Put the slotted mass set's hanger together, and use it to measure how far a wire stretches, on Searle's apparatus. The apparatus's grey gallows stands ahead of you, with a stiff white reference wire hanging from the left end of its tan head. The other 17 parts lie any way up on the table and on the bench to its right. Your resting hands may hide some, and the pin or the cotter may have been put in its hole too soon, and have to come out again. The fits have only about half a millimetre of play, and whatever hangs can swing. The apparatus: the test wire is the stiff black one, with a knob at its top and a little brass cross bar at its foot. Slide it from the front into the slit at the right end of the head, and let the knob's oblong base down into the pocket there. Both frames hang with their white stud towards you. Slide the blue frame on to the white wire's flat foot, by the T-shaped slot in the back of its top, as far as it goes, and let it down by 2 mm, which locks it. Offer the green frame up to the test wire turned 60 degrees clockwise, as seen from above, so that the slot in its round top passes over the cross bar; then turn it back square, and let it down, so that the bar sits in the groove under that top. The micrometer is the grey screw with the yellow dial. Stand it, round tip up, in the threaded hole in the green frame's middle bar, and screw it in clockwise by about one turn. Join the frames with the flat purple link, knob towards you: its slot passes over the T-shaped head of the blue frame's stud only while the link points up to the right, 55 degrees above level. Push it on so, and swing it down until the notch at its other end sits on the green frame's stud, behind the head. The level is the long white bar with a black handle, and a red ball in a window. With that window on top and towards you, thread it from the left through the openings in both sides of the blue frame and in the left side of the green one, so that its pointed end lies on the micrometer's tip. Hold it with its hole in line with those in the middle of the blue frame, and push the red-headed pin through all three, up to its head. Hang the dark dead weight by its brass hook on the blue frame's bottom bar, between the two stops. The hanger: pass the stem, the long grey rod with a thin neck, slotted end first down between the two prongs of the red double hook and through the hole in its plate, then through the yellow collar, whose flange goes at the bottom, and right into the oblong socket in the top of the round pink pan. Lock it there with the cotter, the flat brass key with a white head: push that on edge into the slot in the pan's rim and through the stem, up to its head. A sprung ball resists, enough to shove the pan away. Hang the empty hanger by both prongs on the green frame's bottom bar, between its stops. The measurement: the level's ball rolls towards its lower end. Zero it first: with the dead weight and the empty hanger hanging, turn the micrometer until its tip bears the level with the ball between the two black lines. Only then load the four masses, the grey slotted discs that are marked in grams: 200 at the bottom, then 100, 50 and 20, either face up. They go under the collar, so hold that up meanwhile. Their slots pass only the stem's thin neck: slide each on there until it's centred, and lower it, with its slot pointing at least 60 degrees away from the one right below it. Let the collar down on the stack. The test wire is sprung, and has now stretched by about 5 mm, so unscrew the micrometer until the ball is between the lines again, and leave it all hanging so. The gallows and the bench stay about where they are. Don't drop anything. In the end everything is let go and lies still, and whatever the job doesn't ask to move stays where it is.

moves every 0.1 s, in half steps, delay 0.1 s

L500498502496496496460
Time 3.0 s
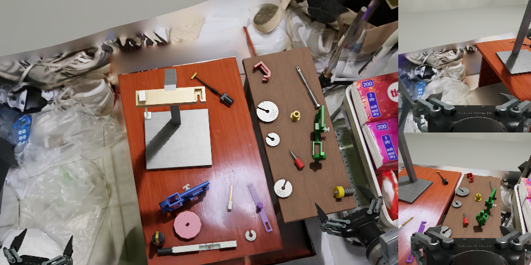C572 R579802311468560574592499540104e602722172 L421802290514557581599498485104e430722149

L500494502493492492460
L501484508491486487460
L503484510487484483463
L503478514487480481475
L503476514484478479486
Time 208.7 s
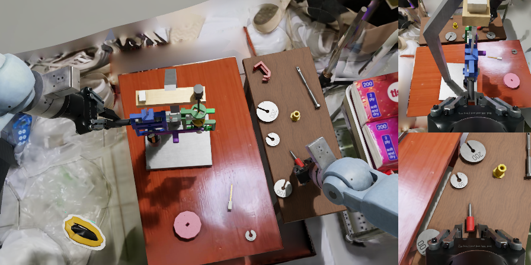C572 R568836335487593534586494551027e633710262 L462768340552586505509500400013e379686259

hold
hold
R502500500500500500473
R500500500500500500473
R500500500500500500483
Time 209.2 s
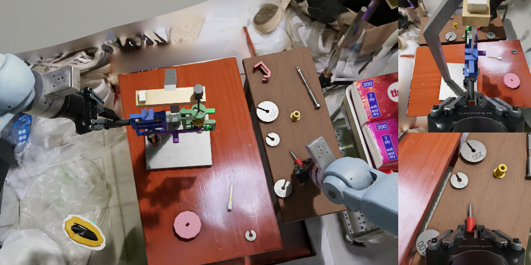C572 R568836335487593534585494551016e633709264 L462768340552586505509500400013e379686259

R500500500500500500487
R500500500500500500487
R502500500500500500487
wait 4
R500480500
R500462500
R484438499500502504490
R468424496502506506490
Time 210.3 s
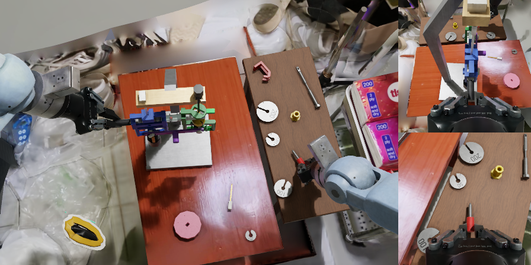C572 R568832335487593533586494551014e634707263 L462768340552586505509500400013e379686259

R435422489505512514490
R410424477503516520490
R402428471503518520490
R402426475503518520490
R396426476503516520490
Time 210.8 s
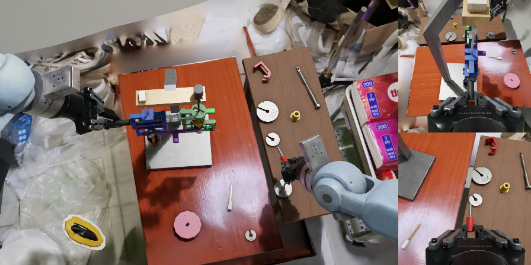C572 R552813331481590538593504537014e636705261 L462768340552586505509500400013e379686259

R398426477505516520490
R396428480505516520490
R396430480503516520490
R394428480504512522490
R398430479504510522490
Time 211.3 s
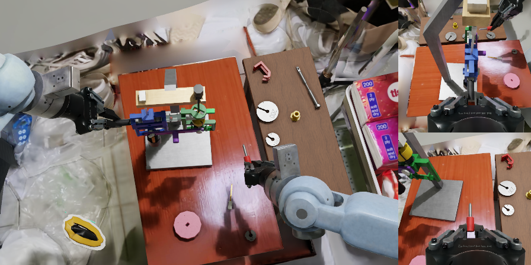C572 R528796326474585545596518522014e631713263 L462768340552586505509500400013e379686259

R400432479503510520490
R400432477503510520490
R396432480504508522490
R396434482502506522490e437568513
R411446491499504518490e439558511
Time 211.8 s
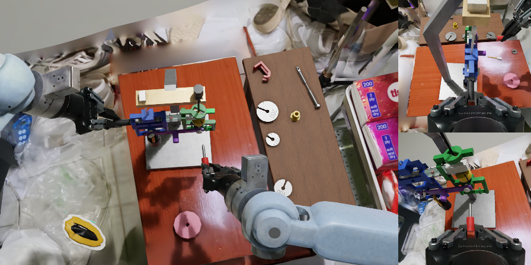C572 R503780322464578551593534514014e619726269 L462768340552586505509500400013e379686259

R425458495495502516490
R436466503495502514490
R458476507497502508490
R464484507496502506490
R463484511496502506490
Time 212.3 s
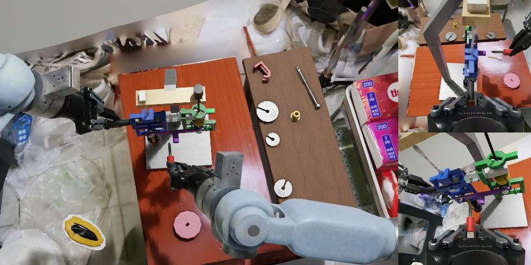C572 R487771320456575548589545511014e607735273 L462768340552586505509500400013e379686259

R463484509495500508490
R471486510496500506490
R477488508498500504490
R486492503
R495496510e499486518
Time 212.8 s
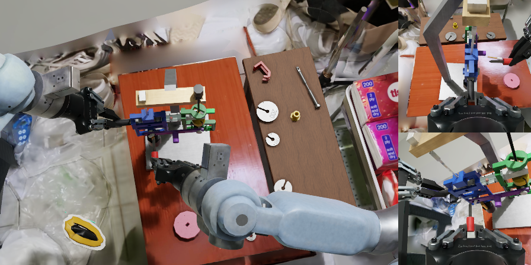C572 R479769322452575546586550509014e601737277 L462768340552586505509500400013e379686259

R497498514e502482522
R497498518
R495498514
R495498514
R495496514498500502490
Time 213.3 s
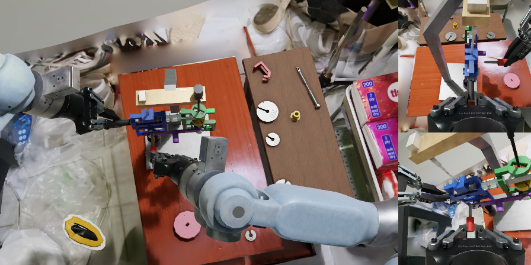C572 R478768325452575546586550509014e601735280 L462768340552586505509500400013e379686259

R497496508
R498496506e503492510
Re503492508
hold
hold
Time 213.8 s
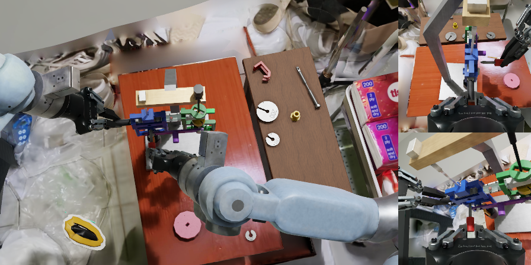C572 R478768326452575545586551508014e600734281 L462768340552586505509500400013e379686259

hold
R498500504
R497500510500498500490
R497500510
R499498508
R498498504
R498496502
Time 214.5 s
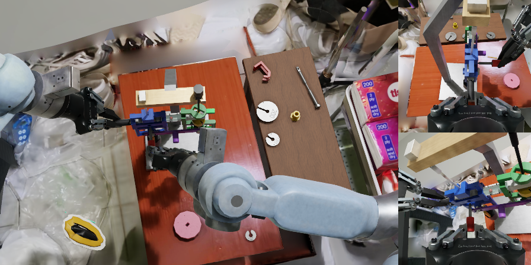C572 R477768328451575545586550509014e600734282 L462768340552586505509500400013e379686259

R498496500
R498496500
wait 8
R500500506
R499500512
R499500516
R497502516
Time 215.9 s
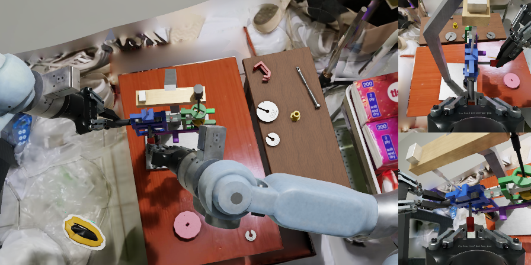C572 R477768329451575545586551509014e600733282 L462768340552586505509500400013e379686259

R497502516
R499500516e501486514
R499500518e503484516
R499500518
R499500518
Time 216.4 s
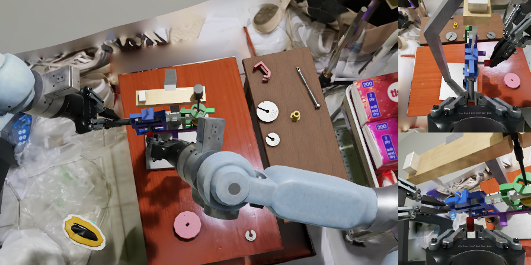C572 R477768332451575545586551509014e600731285 L461768340552586505509500400013e379686259

R499500516
R497500518502500500490
R497500516
R499500510
R498500506e501492508
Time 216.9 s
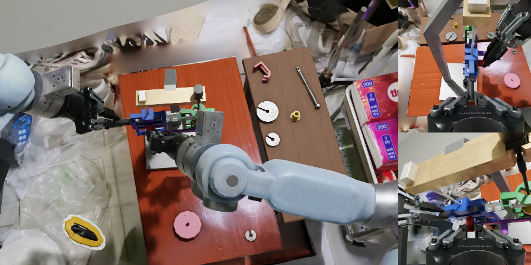C572 R476768336451575545586550509014e599731286 L462768340552586505509500400013e379686259

Re501492508
hold
hold
hold
R500500500500500500516
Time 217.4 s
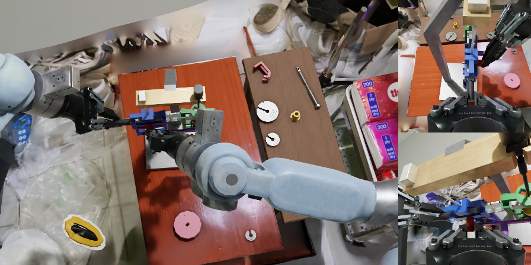C572 R476768336451575545586550509014e600730286 L461768340552586505509500400013e379686259

R500500500500500500516
R500500500500500500513
hold
hold
hold
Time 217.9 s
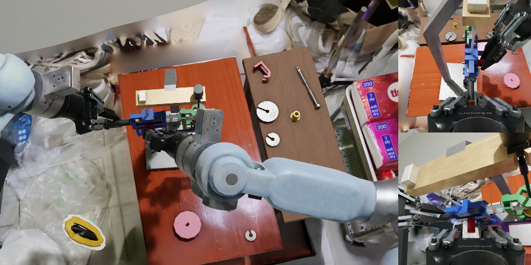C572 R476768336451574545586550510028e600730287 L462768340552586505509500400013e379686259

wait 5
L500500500498500498515
L500500500498500498515
L498500500500500500513
L500500500500500500505
hold
hold
